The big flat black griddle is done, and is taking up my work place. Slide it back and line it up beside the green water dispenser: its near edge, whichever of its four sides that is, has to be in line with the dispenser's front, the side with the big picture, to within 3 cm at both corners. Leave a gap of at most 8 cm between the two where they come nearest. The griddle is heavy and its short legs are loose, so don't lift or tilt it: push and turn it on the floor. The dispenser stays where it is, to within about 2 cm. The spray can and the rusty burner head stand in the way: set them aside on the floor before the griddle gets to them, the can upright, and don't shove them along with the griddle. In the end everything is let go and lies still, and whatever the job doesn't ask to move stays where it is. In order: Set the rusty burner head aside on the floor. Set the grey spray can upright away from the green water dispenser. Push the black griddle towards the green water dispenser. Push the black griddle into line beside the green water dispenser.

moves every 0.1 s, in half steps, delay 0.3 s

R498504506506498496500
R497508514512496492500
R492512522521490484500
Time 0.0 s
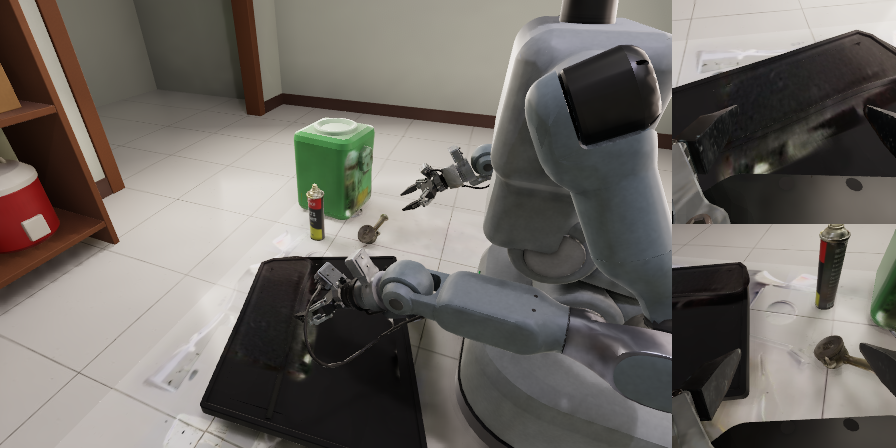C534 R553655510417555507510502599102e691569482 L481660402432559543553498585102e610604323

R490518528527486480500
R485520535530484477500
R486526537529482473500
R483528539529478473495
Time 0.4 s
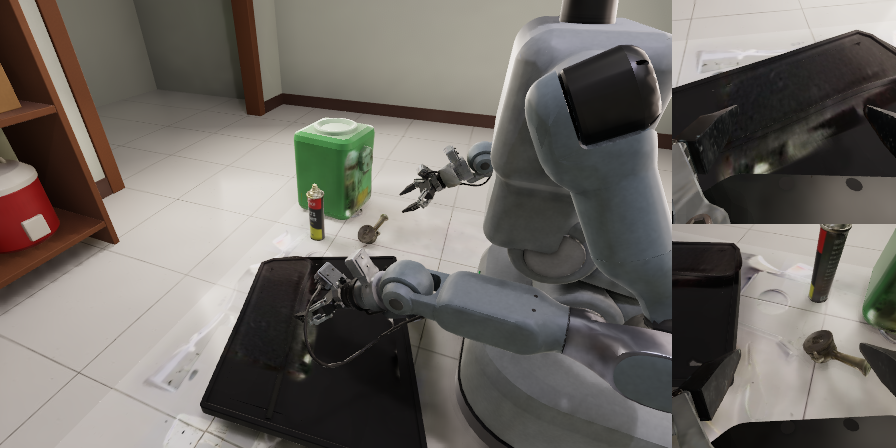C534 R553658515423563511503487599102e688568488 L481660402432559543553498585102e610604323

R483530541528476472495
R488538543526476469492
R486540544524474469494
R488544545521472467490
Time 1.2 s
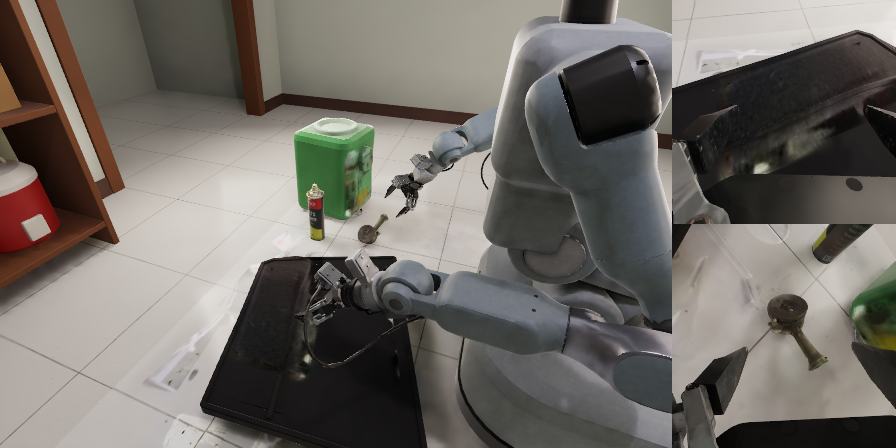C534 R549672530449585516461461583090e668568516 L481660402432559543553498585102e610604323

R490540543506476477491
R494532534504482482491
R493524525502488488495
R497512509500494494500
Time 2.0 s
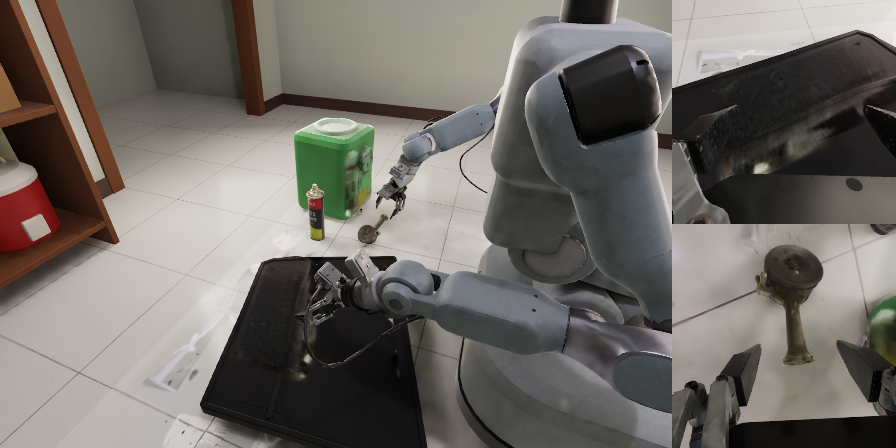C534 R546686542471595513428469562069e647572526 L481660402432559543553498585102e610604323

R488538504502498501500
R485554507
R483558511501498498500
R482562515
R482562515501498498500
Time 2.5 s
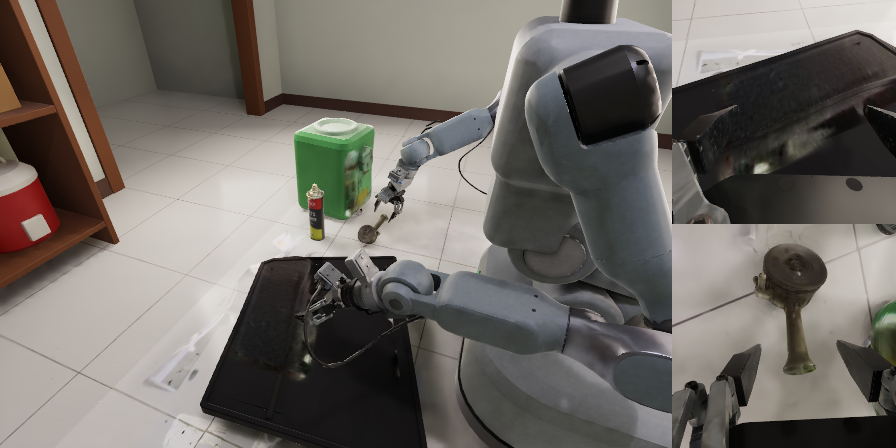C534 R544692542470594513427468561069e644577525 L481660402432559543553498585102e610604323

R487554512
R489544513
R495524509502500501460
R499508504502500501460
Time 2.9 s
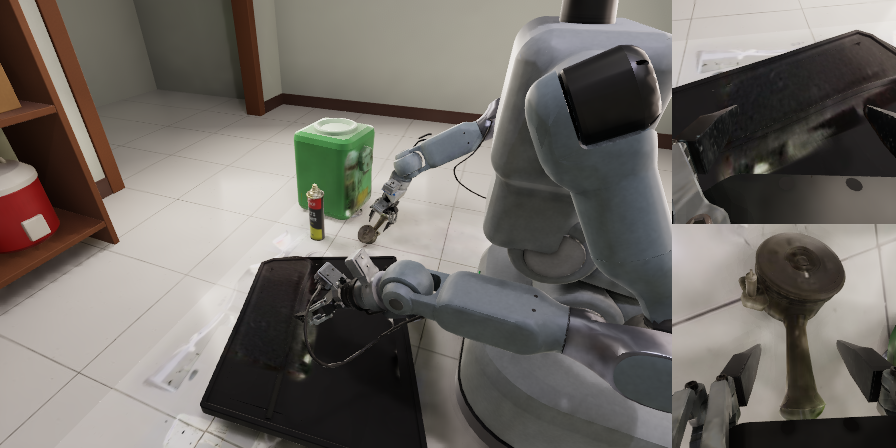C534 R540704544471595513426469559069e638584521 L481660402432559543553498585102e610604323

R499500502500500500460
R500502500500500500461
R500502500500500500467
R500502500500500500467
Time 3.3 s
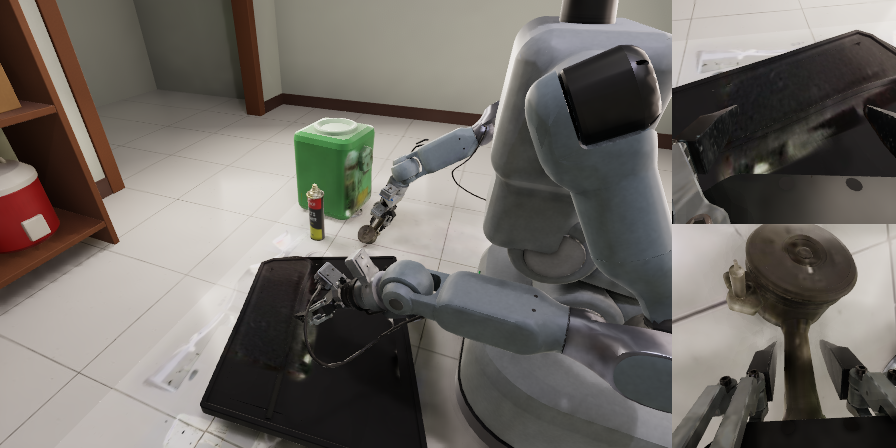C534 R539707545471595514426468559034e636587520 L481660402432559543553498585102e610604323

R500502500500500500467
R505480504
R511458506
R510444512
R507444511
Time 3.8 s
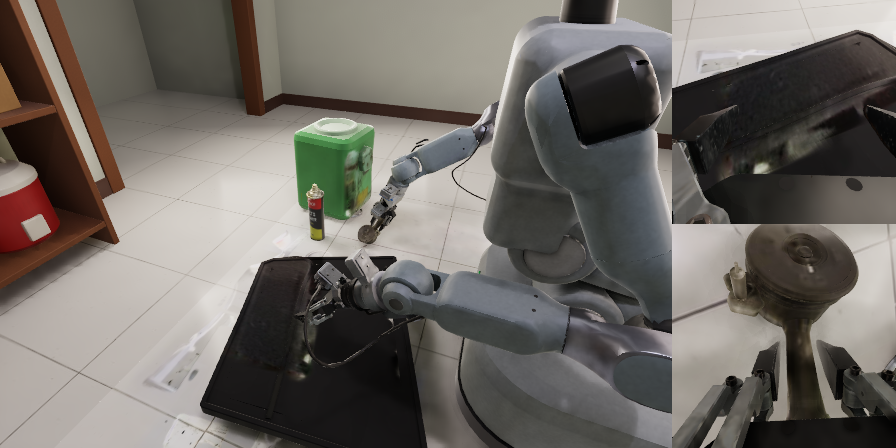C534 R540707545471595513426469559034e637585521 L481660402432559543553498585102e610604323

R503468503
R498488499
R498496499
R498496499
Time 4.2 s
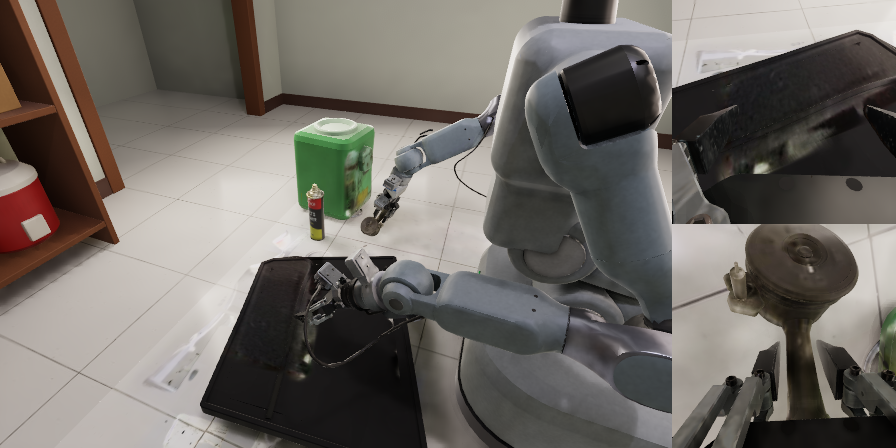C534 R542698547471595514426468559034e640581523 L481660402432559543553498585102e610604323

R498496499
R498496499
hold
hold
hold
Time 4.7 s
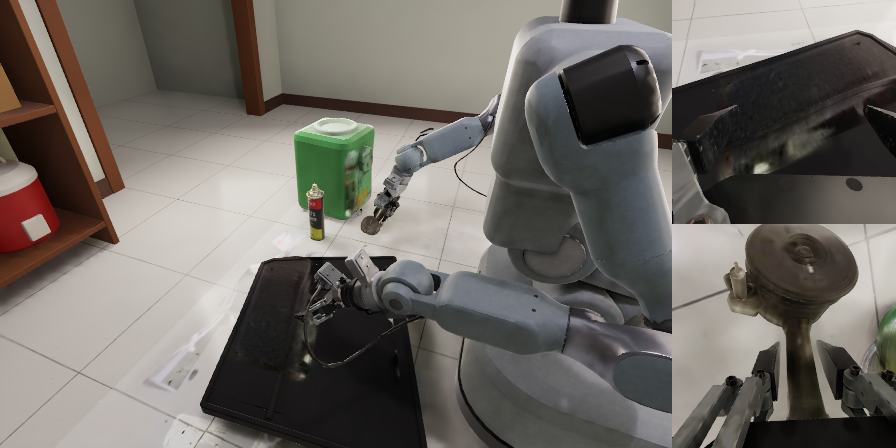C534 R542698547471595514426469559034e641580524 L481660402432559543553498585102e610604323

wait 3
R520498514500504500490
R541496528
R567494549500508500490
R581492558500512500490
R591494564503512499490
R592498562503510499490
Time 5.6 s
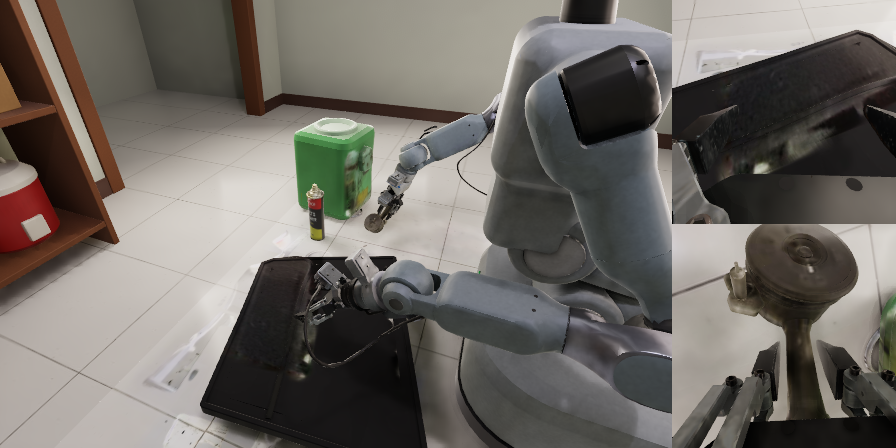C534 R549697551471595514428469562034e645576525 L481660402432559543553498585102e610604323

R594502563501510498490
R595504565501512498490
R595508567503512499490
R595512565503512499490
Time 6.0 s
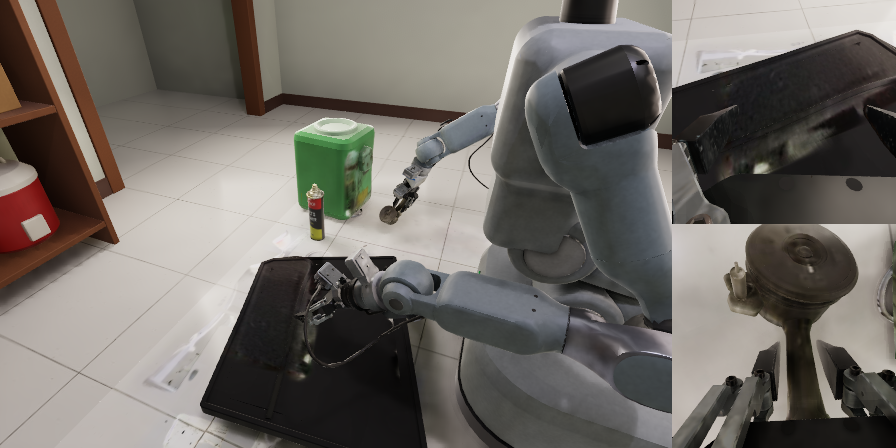C534 R565696562472595516433469567034e653568526 L481660402432559543553498585102e610604323

R596516563501512498490
R593518565501512498490
R568532551503508499490
R547546535502506501490
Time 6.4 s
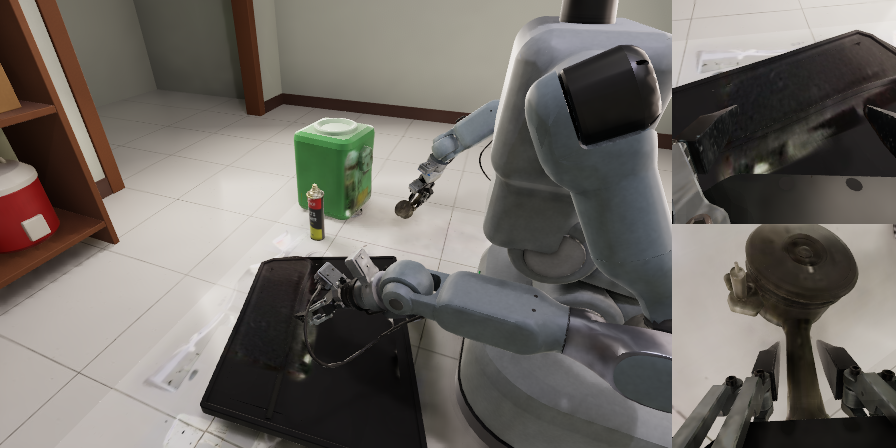C534 R585698575474595518439469573034e657563526 L481660402432559543553498585102e610604323

R520548510
R512540509
R500520506500500500535
R501506503500500500535
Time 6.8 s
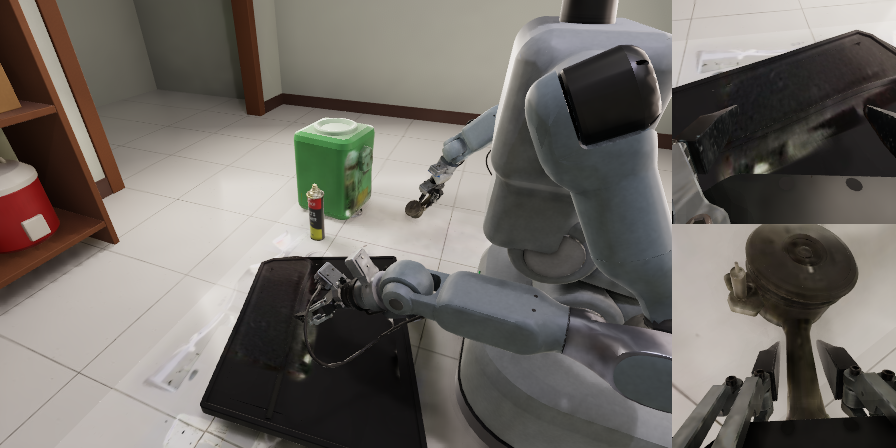C534 R595705582475595520442469575034e658566524 L481660402432559543553498585102e610604323

R500502500500500500531
R503502499501500498513
hold
hold
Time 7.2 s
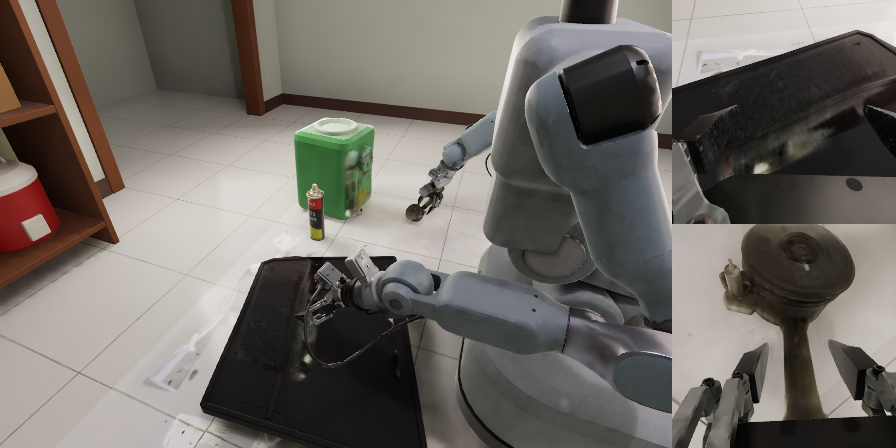C534 R595707583474595520442468575066e657569523 L481660402432559543553498585102e610604323

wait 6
R507474494
R513448488
R519418484
R521406473
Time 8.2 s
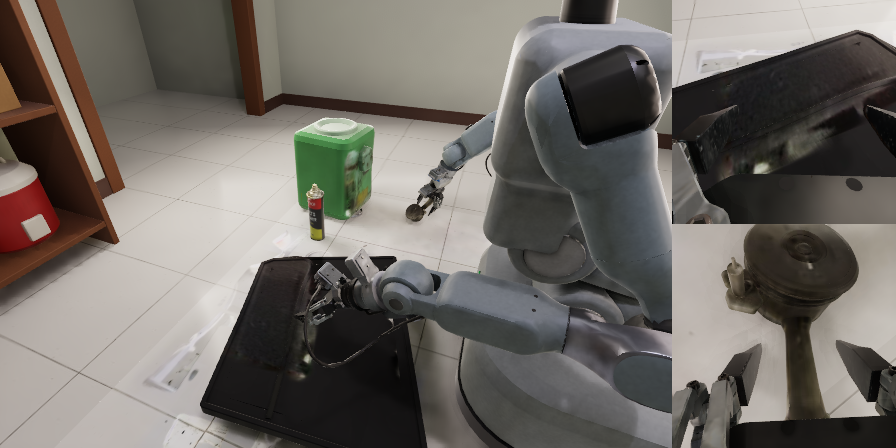C534 R596706582475595520442469576068e658565524 L481660402432559543553498585102e610604323

R496404458498506506500
R484420458499510508500
R478452451498504506500
R447472436497514509500e529500485
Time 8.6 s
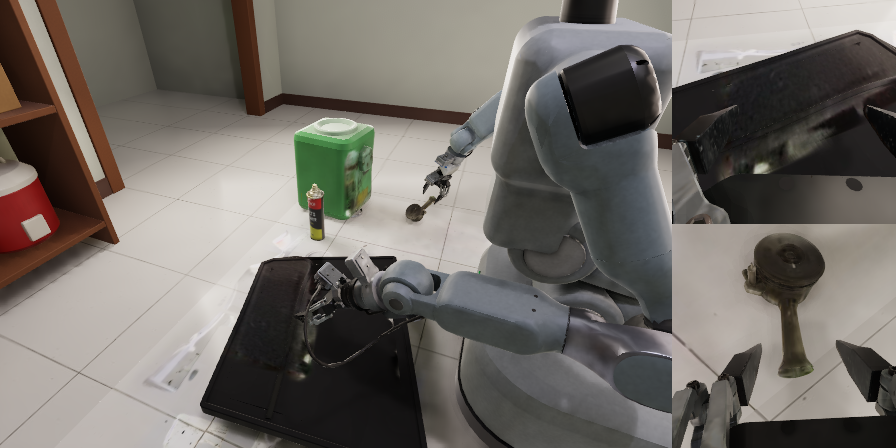C534 R598687580474594522447467578068e657544531 L481660402432559543553498585102e610604323

R417470424496526516500e604564449
R371462411494542528500e631598436
R326450395492546538500e624620435
R311448389491548541500e621652428
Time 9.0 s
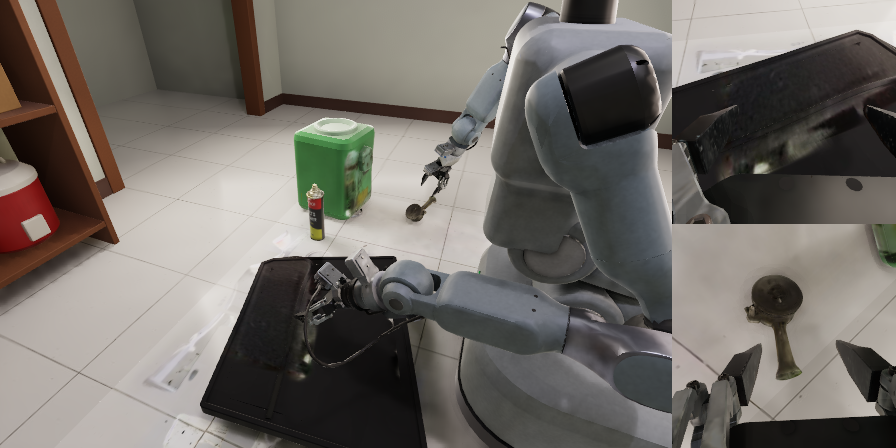C534 R594679574472593525454464581068e647528537 L481660402432559543553498585102e610604323

R334454396488534538500e617678415
R385458453492546533505e593678411
R375450464493546536505e536652426
R362462457491534535509
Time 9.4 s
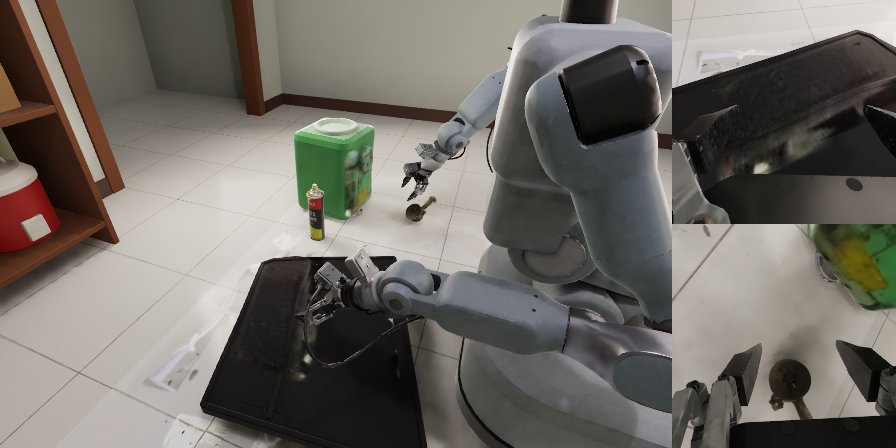C534 R563673555459587529484462591068e655543532 L481660402432559543553498585102e610604323

R367474455488528532507
R374484460486528531511e446608461
R373486468488528532508e432594464
R376490473489526530512
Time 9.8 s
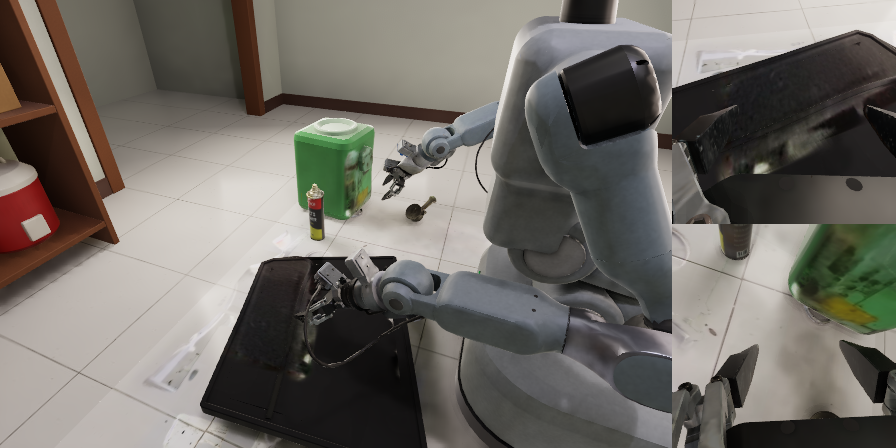C534 R541666549450579537516467593075e662570519 L481660402432559543553498585102e610604323

R377494469486526531509
R381496475484524530513
R385498476485522529509e414556466
R411498486490518522509e430534482
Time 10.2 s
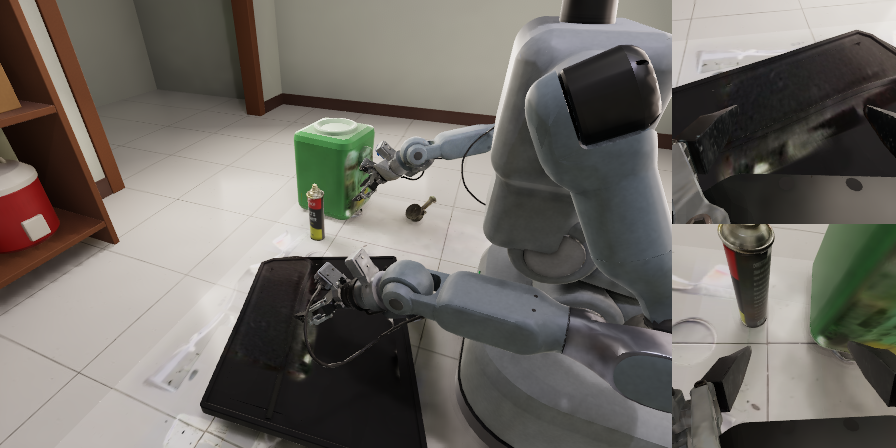C534 R512663541440568542543484589090e647592509 L481660402432559543553498585102e610604323

R436500489492512516505
R470504495495508509500
R492504499
hold
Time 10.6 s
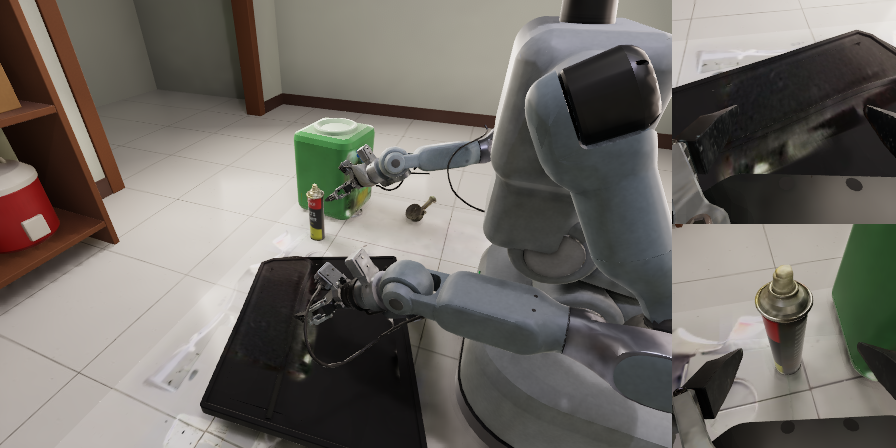C534 R493662537434561544555500583101e634602502 L481660402432559543553498585102e610604323

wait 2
R488514508
R474526518
R464540527
R458546531
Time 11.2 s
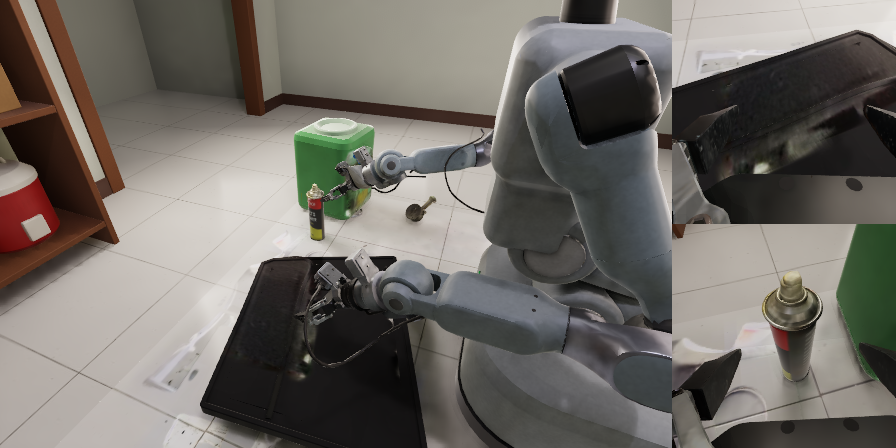C534 R492662537434561544556501583101e631604500 L481660402432559543553498585102e610604323

R458550533
R457550535
R465544530
R473536526
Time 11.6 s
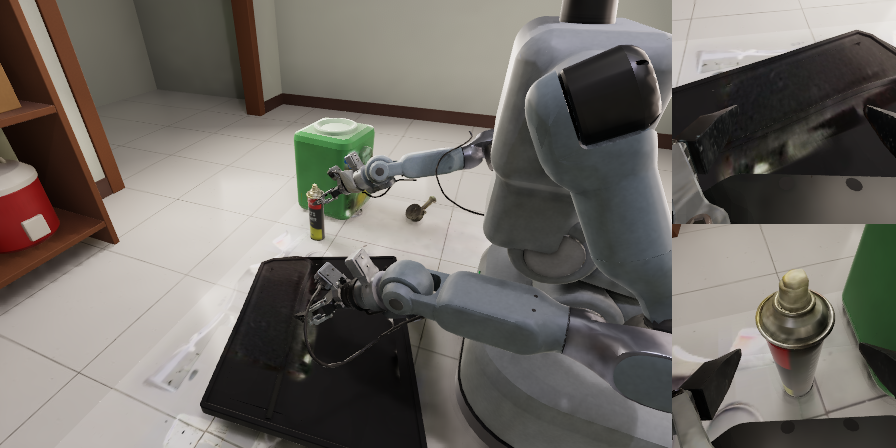C534 R483671543434560544556501583101e621605500 L481660402432559543553498585102e610604323

R486522514499500497460
R496508505501500498460
R498502499500500500460
R499502497500500500460
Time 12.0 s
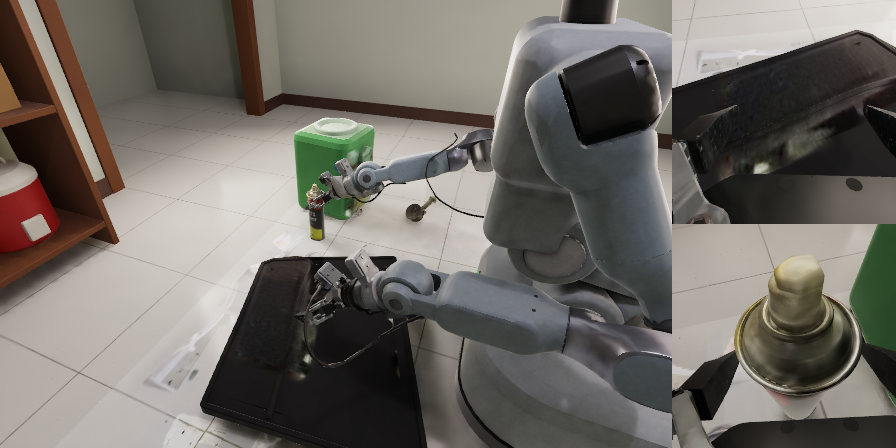C534 R477677548434561544557501582093e613605500 L481660402432559543553498585102e610604323

R502502501500500500460
R502502501500500500460
R502502501500500500460
R512486492
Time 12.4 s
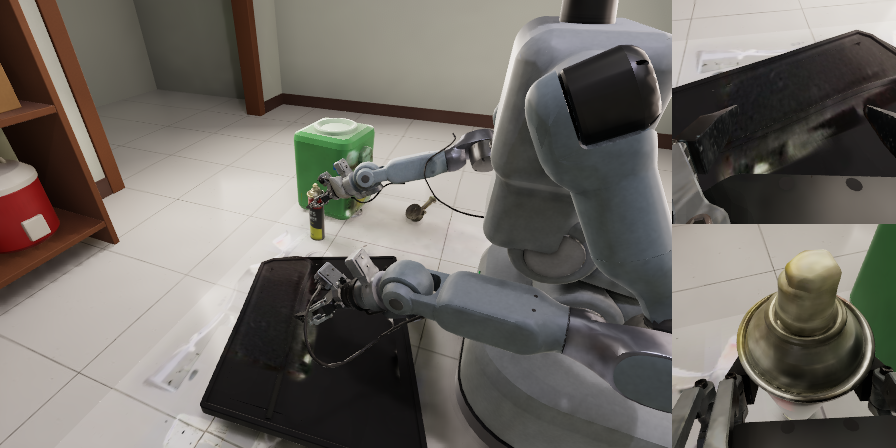C534 R476677548434561544557501582061e612605500 L481660402432559543553498585102e610604323

R523468483
R523456483
R516448487
R507464494
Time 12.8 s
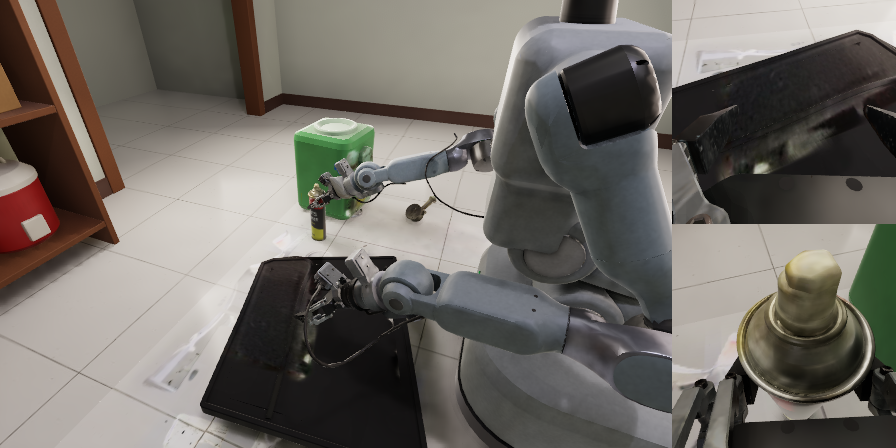C534 R480677546435562544557500582061e615605500 L481660402432559543553498585102e610604323

R499482497
R497490503
R499490504
R497490503
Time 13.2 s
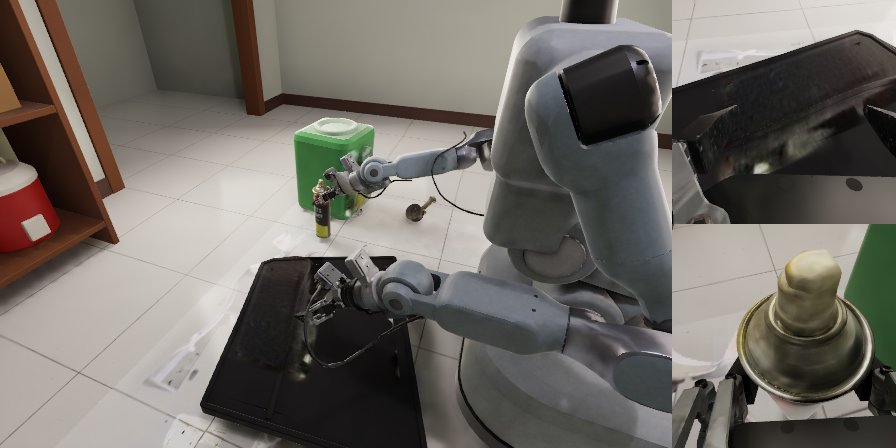C534 R482671544435562544556501583061e620605501 L481660402432559543553498585102e610604323

R496490505
R499492504
R499494504
R497496501
hold
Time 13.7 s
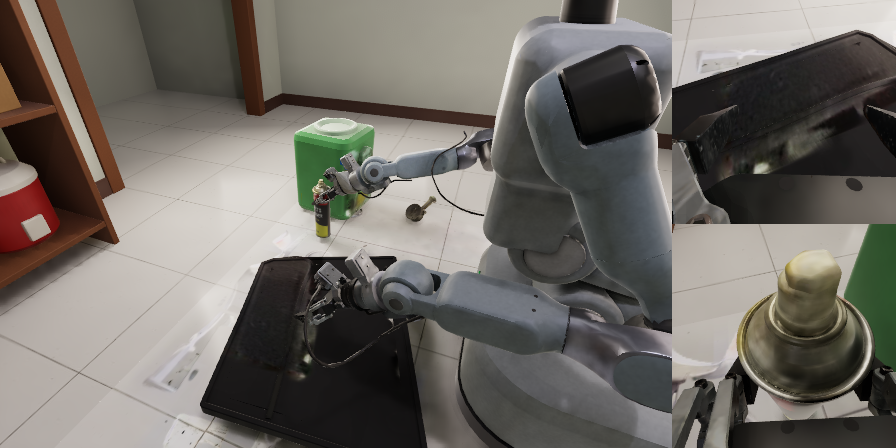C534 R482671544435561544557501582061e620605501 L481660402432559543553498585102e610604323

hold
R524498498500504500490 L492506482496506500489
R548498497500506500490 L484512464493514502489
R580502491498510499490 L468522437489520502474e441478423
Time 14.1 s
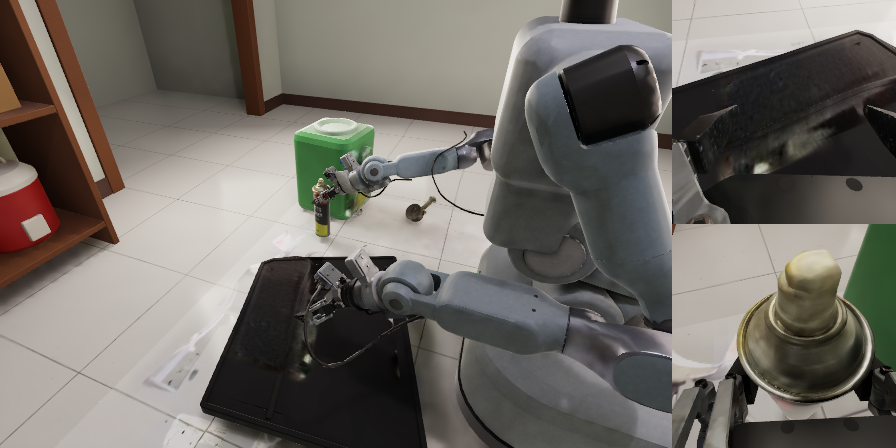C534 R482670544434561544557501582061e622605501 L481660402432559543553498585102e608603321

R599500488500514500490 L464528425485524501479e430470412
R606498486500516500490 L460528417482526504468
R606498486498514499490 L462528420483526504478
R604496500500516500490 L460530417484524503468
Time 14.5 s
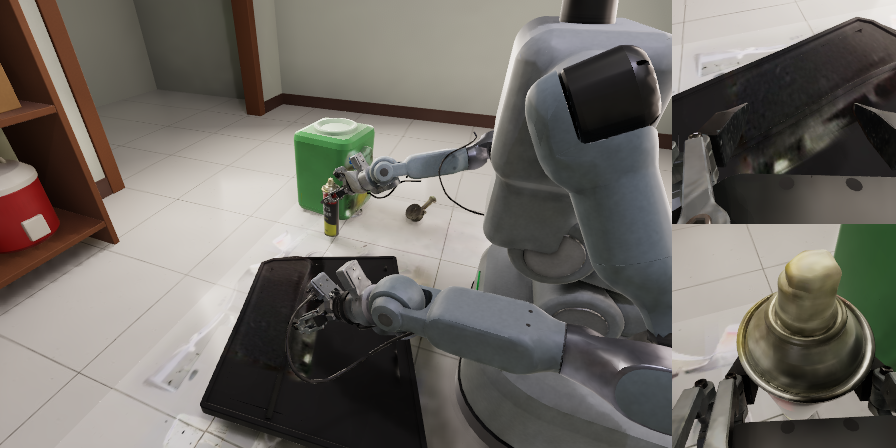C534 R496670544438561550563500578061e631605499 L477664392439562549564504576076e600599311

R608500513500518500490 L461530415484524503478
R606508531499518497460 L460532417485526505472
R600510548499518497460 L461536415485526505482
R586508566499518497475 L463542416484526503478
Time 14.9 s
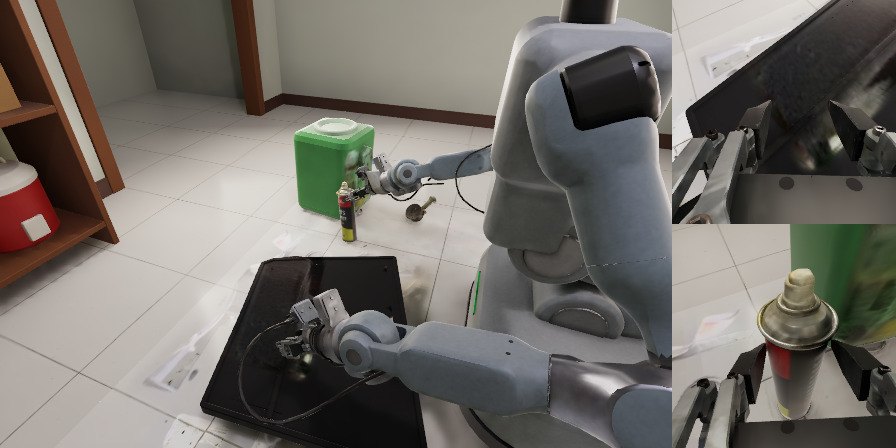C534 R517668545444560557572501569042e647602495 L470669377447566553578513561040e587592298

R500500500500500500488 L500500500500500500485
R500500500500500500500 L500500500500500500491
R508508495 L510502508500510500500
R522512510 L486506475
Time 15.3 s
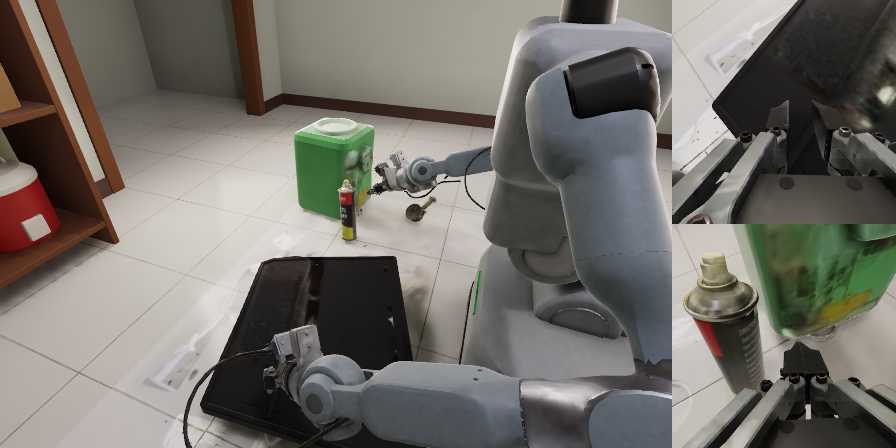C534 R530667554450559563578500562000e655599494 L463673364451569554584520551013e577587292

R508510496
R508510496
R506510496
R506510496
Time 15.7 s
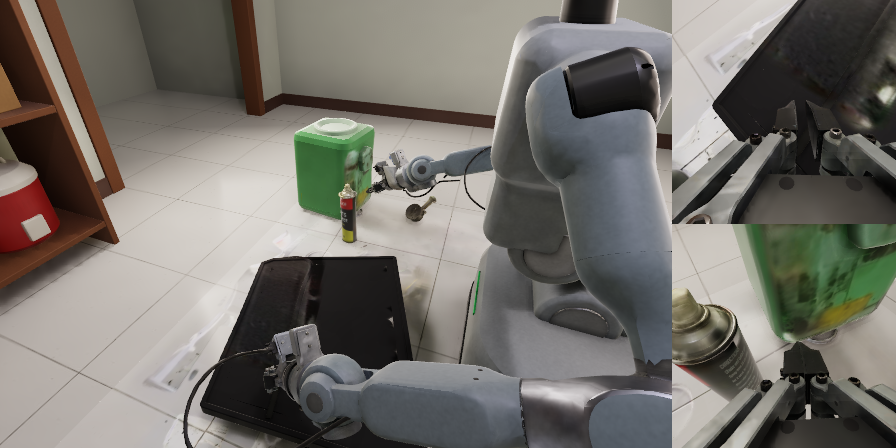C534 R530667554450560562579502562000e655599494 L465674366453568556586520547010e577587292

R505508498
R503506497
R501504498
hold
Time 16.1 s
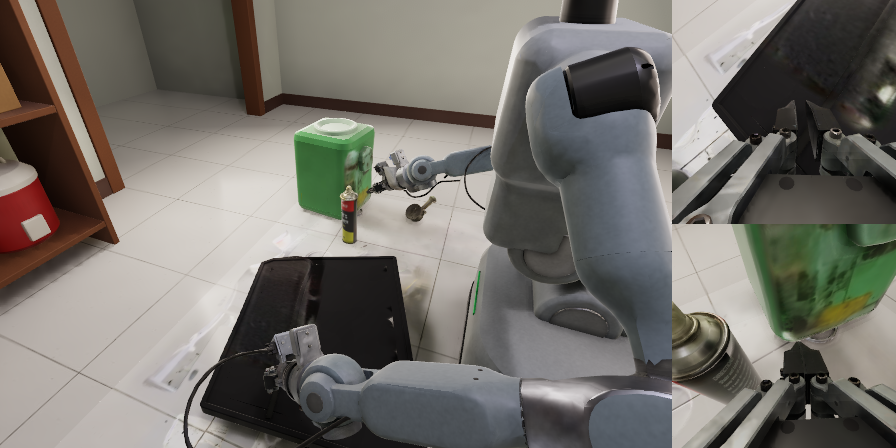C534 R530668553450560562579502562000e655599494 L465674366453569556586520547010e577587292

hold
hold
hold
hold
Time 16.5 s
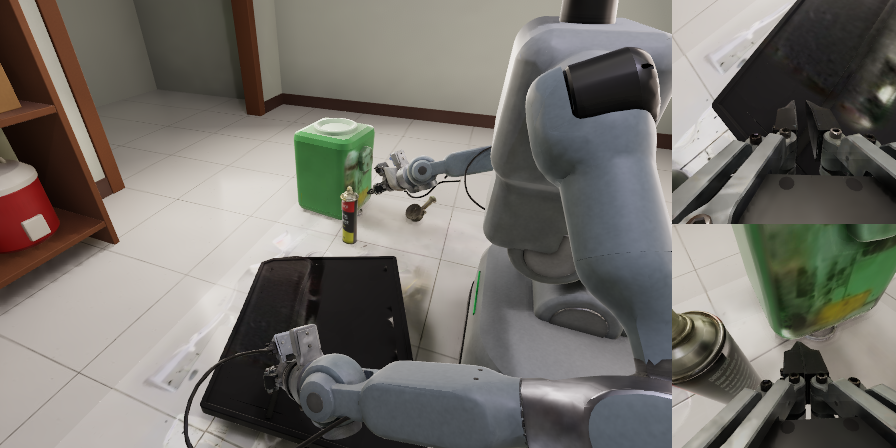C534 R531668553450561562579501562000e655599494 L465674366453569556586520547010e577587292

hold
hold
hold
hold
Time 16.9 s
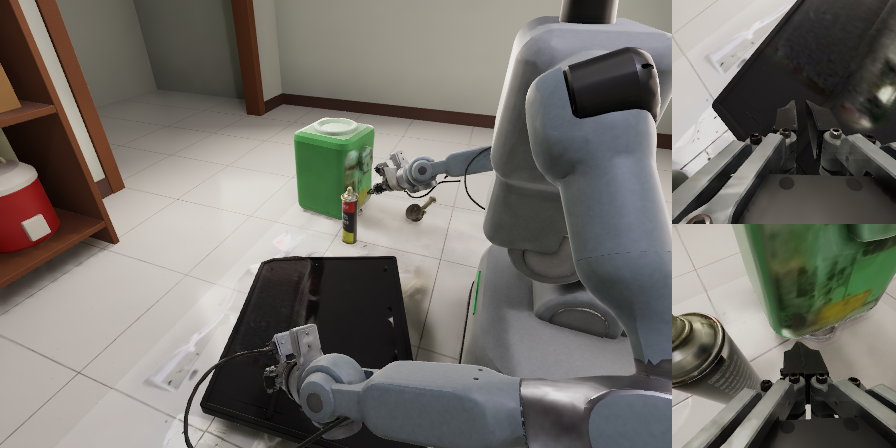C534 R530669553450561562579501562000e656599494 L465674366453569556586520547010e576587291

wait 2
R514494475500498500516 L489508477497508501500
R526486452500494500516 L479514454492516504500
R529480428500490500540 L465530423488522504500
R525476415500488500536 L463540416486526503500
R485482415498484499540 L461554409484522503490
R448486427499480497540 L465560417486520503490
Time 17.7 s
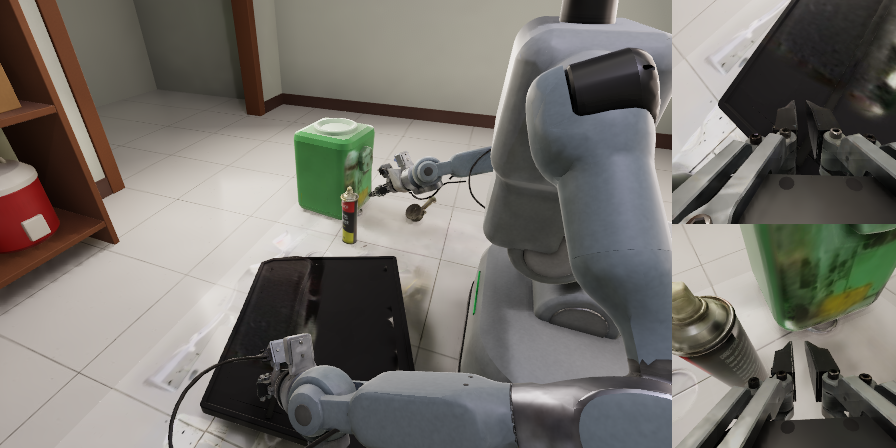C534 R534667545448561560576501565023e659597493 L461676360458569559590524536010e571585291

R436486455500484500540 L474556433490516503500
R440492473500488500537 L478548445493512502500
R466498489500494500523 L490530471496504499500
R488498498502500501511e492508493 L497512486
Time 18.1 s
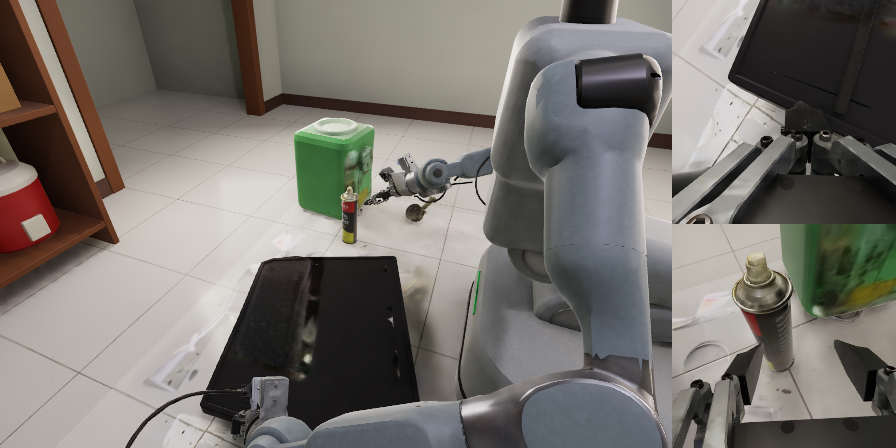C534 R528664530442562553568501573079e661596493 L455686345465573559594530518000e560585293

hold
hold
hold
hold
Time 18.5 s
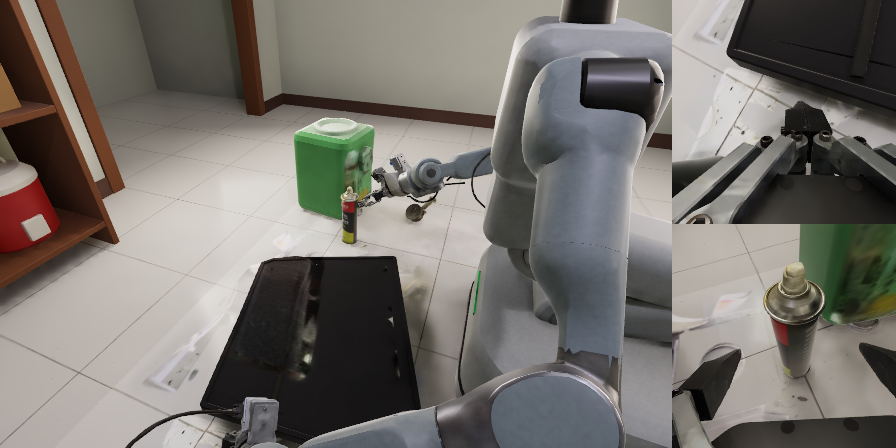C534 R523664529441562552566501575101e657599493 L453689341467574558594530516000e556587295

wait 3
R486512514
R473524526
R463536537
R457542540
R456542543
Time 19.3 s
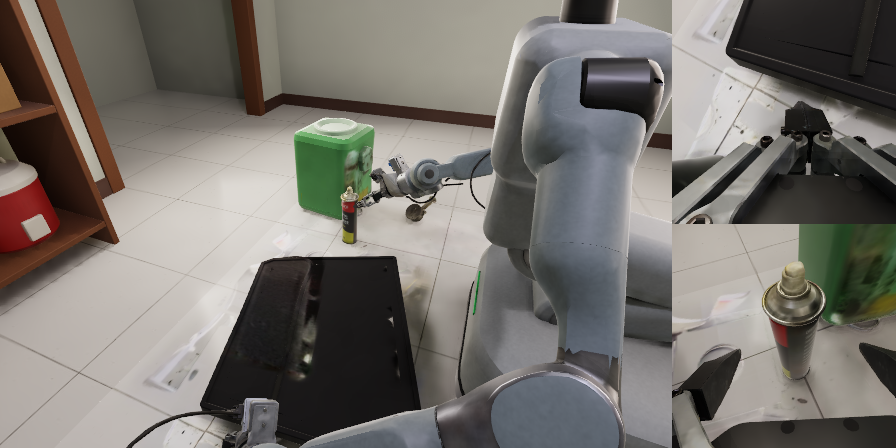C534 R521666532441562552566500575101e654600493 L453690341467574558594529516000e556587295

R456542543499502502500
R463538537
R471534532
R483518517500500500460
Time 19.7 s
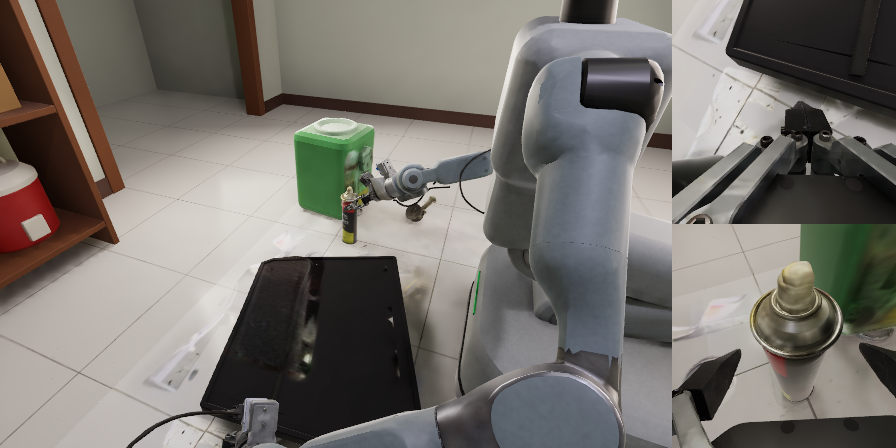C534 R512674540441561552567501575101e645603495 L453690341467574558594529516000e556587295

R493506506500500500460
R497502497500498500460
R497500497500498500460
R499500497500500500460
